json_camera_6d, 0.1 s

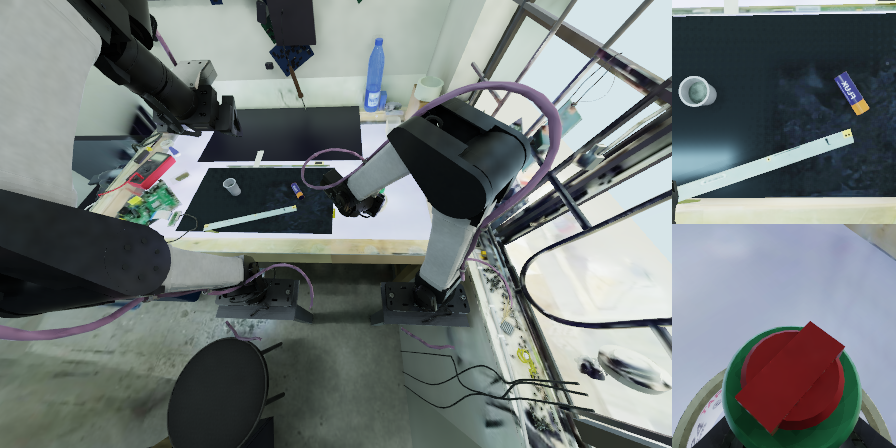R 136 -93 637, 57 -25 78, 74 56 -37, 31. L -255 -199 407, 5 4 100, 100 3 -5, 90. Camera 546, -3 -50 -87
{"right": {"position": [0.136, -0.093, 0.637], "rotation": [0.343, -0.793, -0.503, 0.744, 0.557, -0.370], "gripper": 0.031}, "left": {"position": [-0.255, -0.199, 0.407], "rotation": [0.028, -0.999, 0.038, 0.998, 0.026, -0.054], "gripper": 0.090}}

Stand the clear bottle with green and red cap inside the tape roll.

{"right": {"position": [0.138, -0.094, 0.649], "rotation": [0.362, -0.783, -0.506, 0.744, 0.569, -0.349], "gripper": 0.028}, "left": {"position": [-0.255, -0.199, 0.407], "rotation": [0.028, -0.999, 0.038, 0.998, 0.026, -0.054], "gripper": 0.090}}
